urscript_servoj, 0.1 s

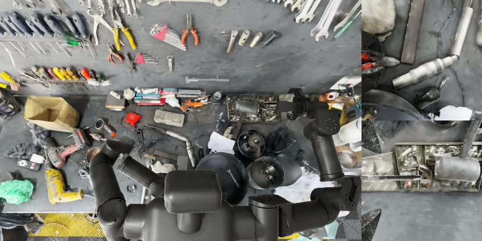R joints -24 -68 17 -91 20 7 65, 543 -509 216, 48 0 -88, 88 0 48, 95. L joints 117 152 52 -130 102 -30 83, 221 7 20, 40 -11 -91, -10 -99 7, 19. Camera 55 19 1273, 34 1 -94, 1 -100 -1
servoj([-0.4276, -1.1947, 0.2890, -1.5881, 0.3468, 0.1191, 1.1397]) # right
rq_move(0) # right
servoj([2.0362, 2.6491, 0.9059, -2.2768, 1.7846, -0.5217, 1.4452]) # left
rq_move(204) # left

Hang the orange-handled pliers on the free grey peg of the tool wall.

servoj([2.0226, 2.6781, 0.9131, -2.2592, 1.7757, -0.5910, 1.4734]) # left
rq_move(255) # left
